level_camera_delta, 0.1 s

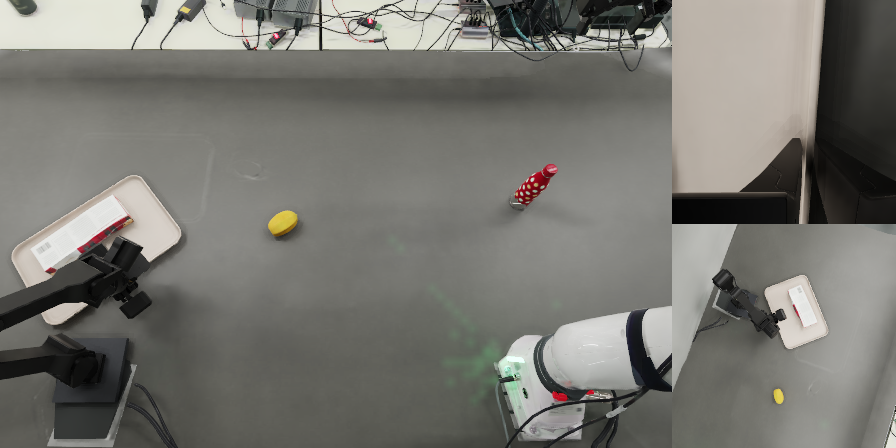R -528 1006 279, -28 91 31, 61 41 -68, 5. Camera 1032, 1 92 40, 100 -1 0

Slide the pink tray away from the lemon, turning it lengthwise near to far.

R485500498500490500495
